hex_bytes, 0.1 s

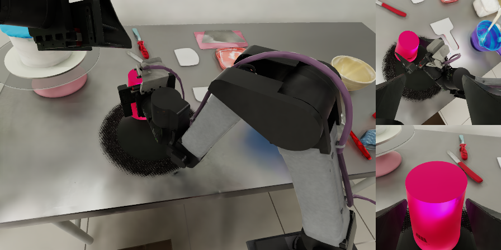R -95 420 440, -44 -2 90, 90 0 44, 87. L -119 201 317, 49 48 73, 87 -35 -36, 85. Camera 502, 6 79 61, 100 -8 0

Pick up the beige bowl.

86080D7848037F37F80008057F07FC8108057F906E
